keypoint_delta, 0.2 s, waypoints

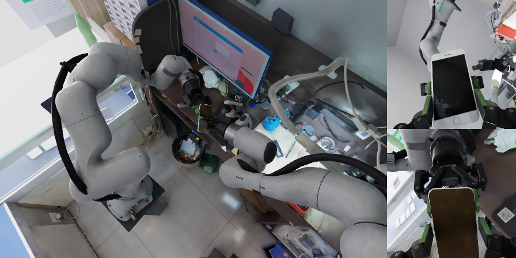R 54 785 407, -56 52 64, 80 53 27, 75. L 50 779 433, 37 -7 -93, 80 54 27, 69. Camera 1176, 0 91 41, 100 0 0

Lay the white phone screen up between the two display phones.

R501499499490494496510508503 L497499501470477489534521511
